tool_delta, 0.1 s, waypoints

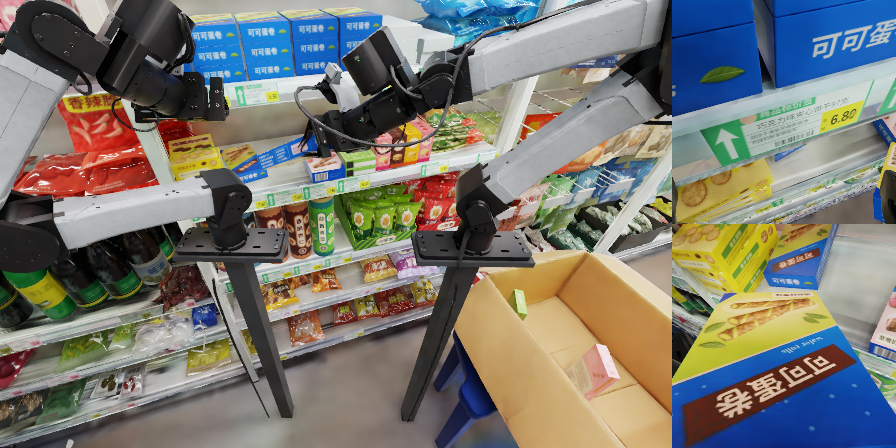R -36 265 530, -71 57 41, 64 27 72, 80. L -252 196 547, 1 54 84, 100 -1 -1, 98. Camera 419, -1 65 76, 100 2 0

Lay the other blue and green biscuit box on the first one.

R556472525497529494494 L500500500500500500501
